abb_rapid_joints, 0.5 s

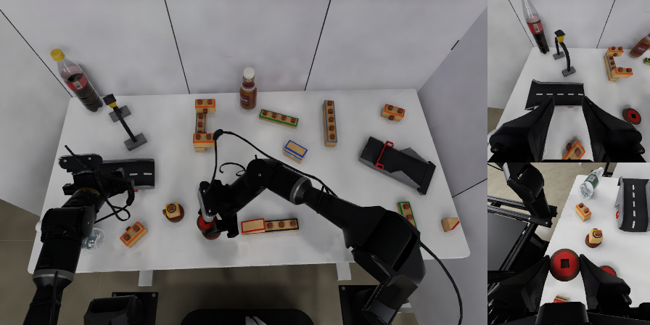R joints 47 108 -82 45 57 -81, 193 100 116, -28 63 -72, 95 31 -10, 51. L joints 3 56 -44 5 33 -6, 300 330 183, 73 7 -68, 8 -100 -2, 47. Camera 2 13 852, 43 -1 -90, -2 -100 0
T_ROB_R: MoveAbsJ [47.0,107.8,-81.8,45.0,57.4,-81.0], vmax, fine, tool0;
T_ROB_R: g_MoveTo 51.0;
T_ROB_L: MoveAbsJ [3.4,56.3,-44.0,4.9,33.0,-5.8], vmax, fine, tool0;
T_ROB_L: g_MoveTo 46.6;

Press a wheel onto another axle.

T_ROB_R: MoveAbsJ [42.9,106.8,-82.1,45.6,58.9,-59.1], vmax, fine, tool0;
T_ROB_R: g_MoveTo 39.6;
T_ROB_L: g_MoveTo 47.5;
